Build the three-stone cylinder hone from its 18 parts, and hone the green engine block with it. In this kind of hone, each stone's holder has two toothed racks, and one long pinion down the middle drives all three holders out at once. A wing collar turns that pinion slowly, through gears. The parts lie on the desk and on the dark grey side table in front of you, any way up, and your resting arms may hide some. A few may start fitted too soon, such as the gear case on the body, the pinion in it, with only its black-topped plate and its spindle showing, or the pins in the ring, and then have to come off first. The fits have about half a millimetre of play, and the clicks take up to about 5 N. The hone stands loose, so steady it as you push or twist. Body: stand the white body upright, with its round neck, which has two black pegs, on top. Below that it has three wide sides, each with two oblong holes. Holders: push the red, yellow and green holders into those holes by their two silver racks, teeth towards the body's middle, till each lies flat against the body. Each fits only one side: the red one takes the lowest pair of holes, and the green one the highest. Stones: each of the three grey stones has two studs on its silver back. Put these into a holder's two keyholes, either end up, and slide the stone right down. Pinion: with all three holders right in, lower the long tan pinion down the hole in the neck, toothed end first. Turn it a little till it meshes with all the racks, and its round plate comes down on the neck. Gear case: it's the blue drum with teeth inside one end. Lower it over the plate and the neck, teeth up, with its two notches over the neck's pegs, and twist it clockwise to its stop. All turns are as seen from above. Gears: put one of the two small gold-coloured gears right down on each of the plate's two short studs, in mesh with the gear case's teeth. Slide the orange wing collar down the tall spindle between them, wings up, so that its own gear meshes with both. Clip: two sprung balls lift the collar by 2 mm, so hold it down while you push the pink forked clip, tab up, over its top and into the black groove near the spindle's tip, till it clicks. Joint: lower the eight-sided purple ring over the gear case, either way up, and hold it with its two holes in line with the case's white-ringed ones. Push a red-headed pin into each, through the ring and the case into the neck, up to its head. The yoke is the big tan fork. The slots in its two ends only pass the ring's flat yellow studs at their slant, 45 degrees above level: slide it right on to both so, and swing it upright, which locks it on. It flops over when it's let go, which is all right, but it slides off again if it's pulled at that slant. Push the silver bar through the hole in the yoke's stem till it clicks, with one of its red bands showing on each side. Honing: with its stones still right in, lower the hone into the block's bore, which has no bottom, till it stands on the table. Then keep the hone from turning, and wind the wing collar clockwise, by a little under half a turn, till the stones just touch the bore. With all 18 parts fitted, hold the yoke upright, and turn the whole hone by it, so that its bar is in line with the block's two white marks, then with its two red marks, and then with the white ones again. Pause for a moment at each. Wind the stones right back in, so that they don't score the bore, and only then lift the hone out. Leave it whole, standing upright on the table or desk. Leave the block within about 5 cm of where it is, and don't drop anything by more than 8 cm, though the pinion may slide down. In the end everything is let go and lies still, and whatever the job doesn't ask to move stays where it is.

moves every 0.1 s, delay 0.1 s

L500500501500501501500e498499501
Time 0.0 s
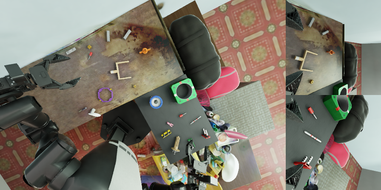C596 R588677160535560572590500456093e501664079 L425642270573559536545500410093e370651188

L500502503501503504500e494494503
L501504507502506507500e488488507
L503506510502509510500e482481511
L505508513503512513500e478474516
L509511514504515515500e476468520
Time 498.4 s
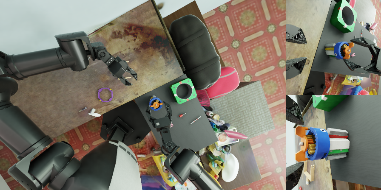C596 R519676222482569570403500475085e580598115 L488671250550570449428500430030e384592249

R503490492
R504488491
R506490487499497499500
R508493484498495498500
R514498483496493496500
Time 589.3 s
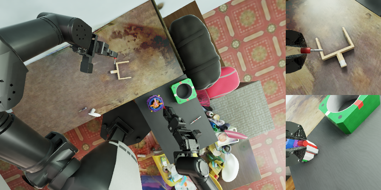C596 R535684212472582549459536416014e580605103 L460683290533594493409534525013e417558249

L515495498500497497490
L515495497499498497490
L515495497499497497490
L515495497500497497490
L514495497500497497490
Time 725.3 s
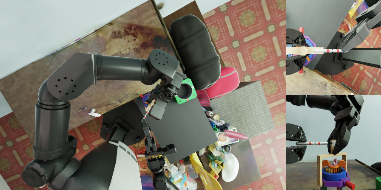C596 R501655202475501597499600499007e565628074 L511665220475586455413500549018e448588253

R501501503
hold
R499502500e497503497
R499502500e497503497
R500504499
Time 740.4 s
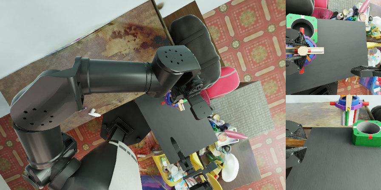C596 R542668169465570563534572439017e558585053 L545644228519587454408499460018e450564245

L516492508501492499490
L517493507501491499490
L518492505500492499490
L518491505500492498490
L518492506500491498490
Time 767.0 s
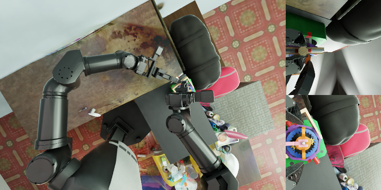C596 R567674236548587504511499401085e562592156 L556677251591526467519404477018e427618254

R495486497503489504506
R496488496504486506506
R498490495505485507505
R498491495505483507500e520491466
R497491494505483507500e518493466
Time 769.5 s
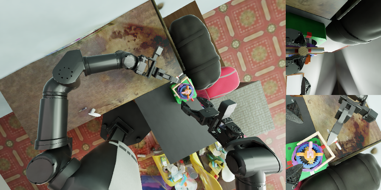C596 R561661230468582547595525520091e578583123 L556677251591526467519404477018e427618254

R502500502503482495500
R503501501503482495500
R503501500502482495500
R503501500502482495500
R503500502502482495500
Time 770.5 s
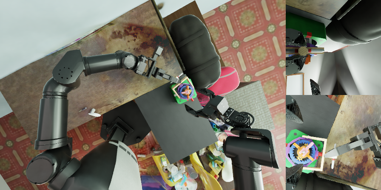C596 R563661232457586528561505579091e575582133 L556677251591526467519404477018e427618254

R504504502501483494500
R504505503500483493500
R505506503499483492500
R505506505498483492500
R506507505498484491500
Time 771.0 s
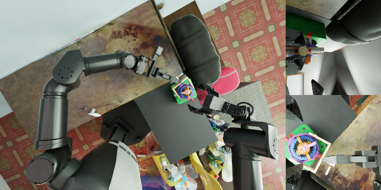C596 R564662233461591515532498595091e571583142 L556677251591526467519404477018e427618254

R506507506498484491500
R505506505498485492500
R504505504499491494500
R503504503499492495500
R504504503498490495500
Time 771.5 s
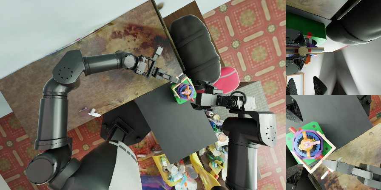C596 R566665235472596504507498600091e565585152 L556677251591526467519404477018e427618254

R504505504498490494500
R503504502499494496500
R502503502499495497500
R503503502499493496500
R501503502499495497500
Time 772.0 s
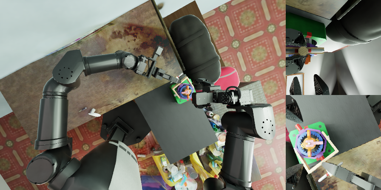C596 R568666236479598498492500600091e561588158 L556677251591526467519404477018e427618254

hold
hold
hold
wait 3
R499506500
R497512499501501499500
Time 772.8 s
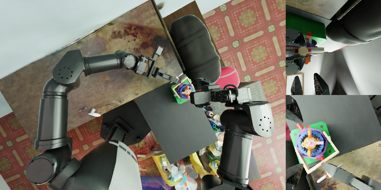C596 R568667237481598497489501599091e559589159 L556677251591526467519404477018e427618254

R496517499
R496514498
R498511499500500499500
R497510499
R497509499
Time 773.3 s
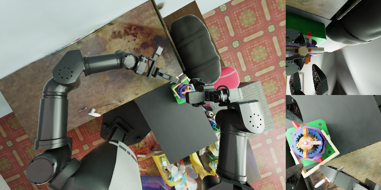C596 R567674236483598498490501599091e560590158 L556677251591526467519404477018e427618254

R498508499e504507497
R498507499e504508497
R496503501
R497503501
R498504501
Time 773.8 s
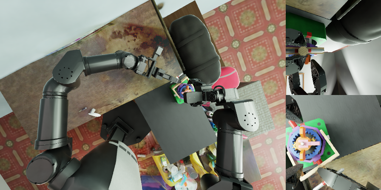C596 R566677236483599497490501599091e561592158 L556677251591526467519404477018e427618254

R498505501
R498504501
R499502501501501500460
R499501501501500500460
R500500500500500500460
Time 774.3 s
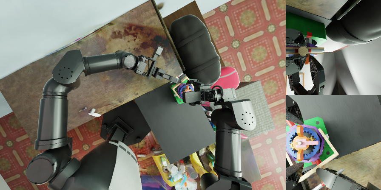C596 R565679236483598498490500600081e561593158 L556677251591526467519404477018e427618254

R501499500500500500460
R501499500500500500460
R501499500500500500460
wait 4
R500499501500508500490
R500499501500515500490
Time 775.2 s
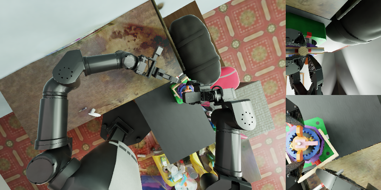C596 R566679236483598498493501600076e561593157 L556677251591526467519404477018e427618254

R499499500500516500490
R499499500500516500490
R499499500501516500490
R499499500501516499490
R500499499500516499490
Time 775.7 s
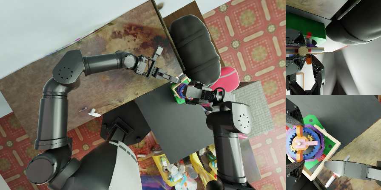C596 R566679237483598504524500597076e564588153 L556677251591526467519404477018e427618254

R500499500500516500490
R500499500500516500490
R500499500500517500490
R500499500500517500490
R500499500500516500490
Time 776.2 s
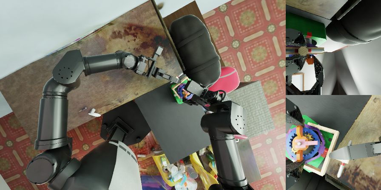C596 R566679237485598509553501585076e565586152 L556677251591526467519404477018e427618254

R501499501500516499490
R501499501500517499490
R500499501501517500490e501505500
R500499501501517500490e501506500
R500499501500517500490
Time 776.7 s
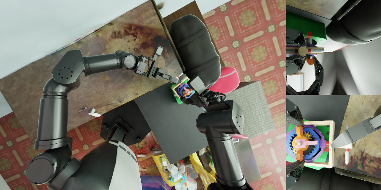C596 R566679237489599513577500564076e565587153 L556677251591526467519404477018e427618254

R500499501500517500490
R501499501500517500490
R501499501500517500490
R500499501501517500490
R500499501501517500490
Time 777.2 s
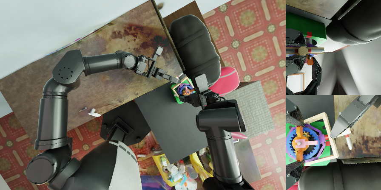C596 R566679237493599515593500538076e563590155 L556677251591526467519404477018e427618254

R500499501500510501490
R500499501500503501490
hold
hold
hold
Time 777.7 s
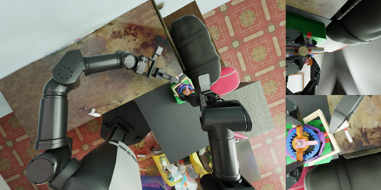C596 R566679237495599516597501526076e562592156 L556677251591526467519404477018e427618254

R501499501500504499490
R501499501500507499490
R500499501500504500490
hold
hold
hold
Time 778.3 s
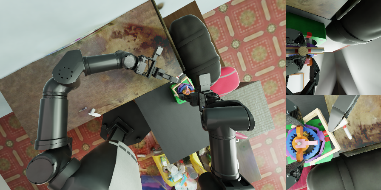C596 R566679237496599516598500520076e562593157 L556677251591526467519404477018e427618254

hold
R500500500500500500514
R500500500500500500510
R500500500500500500508
hold
hold
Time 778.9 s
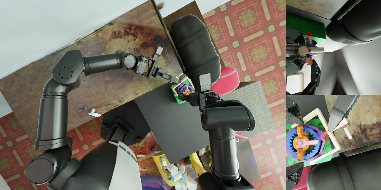C596 R566679237496599516598500520085e562593157 L556677251591526467519404477018e427618254

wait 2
R500496499
R500491498
R501485497
R501483497501500500500
R505485491504498501500e516483479
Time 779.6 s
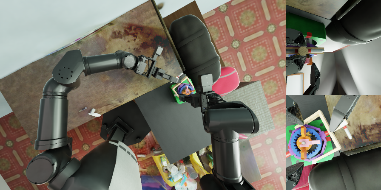C596 R567675236496599516598500520085e564591154 L556677251591526467519404477018e427618254

R508487485507497503500e525484465
R520493472509496502500
R519497469511494503500
R511501475507495503500
R509504475507495504500
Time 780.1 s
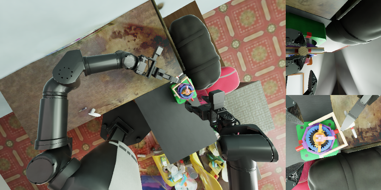C596 R573669227490595531596502527085e575588133 L556677251591526467519404477018e427618254

R511504472511493505500
R516506468509495504500
R513506468509495504500
R513504469511494504500
R515507469509496504500
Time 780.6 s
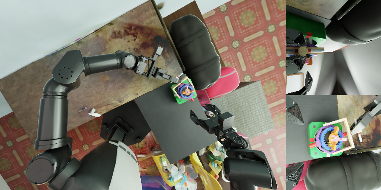C596 R579669215479586547592502538085e581592108 L556677251591526467519404477018e427618254

R511507473508496504500
R509505476507495504500
R510506477506497504500
R509505482505498503500
R507505485503498502500
